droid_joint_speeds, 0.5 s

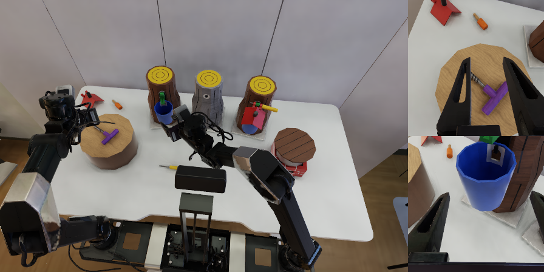R joints 53 127 -83 -29 -9 2, 375 131 155, 70 66 -26, 69 -73 1, 83. L joints 11 74 -62 19 1 -6, 309 392 233, 83 17 -54, 25 -96 8, 34. Camera -154 -17 865, 55 4 -83, 10 -99 3

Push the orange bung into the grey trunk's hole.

[0.01, -0.09, 0.13, -0.04, -0.01, 0.00, 0.13, -0.32, 0.97, -0.61, 0.08, 0.77, -0.72, 0.59]
